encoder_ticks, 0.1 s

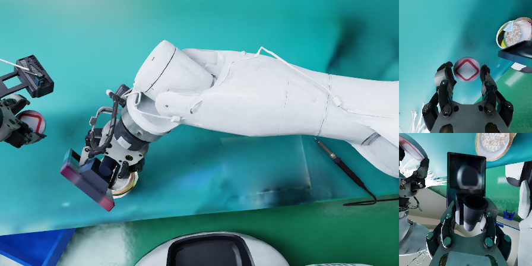R joints 2 -103 -13 -58 115 54 7, 312 262 200, -29 55 -78, -50 -78 -37, 56. L joints 14 -17 -1 -85 25 -41 -40, 429 401 133, 20 -28 -94, -84 -54 -2, 59. Camera 181 174 867, 26 -14 -95, -11 -99 11
2067,880,1904,1383,3352,2664,2125,56,2206,1855,2035,1078,2330,1576,1592,59

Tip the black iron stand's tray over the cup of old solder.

2068,879,1903,1384,3352,2664,2126,16,2206,1855,2035,1078,2330,1576,1592,49
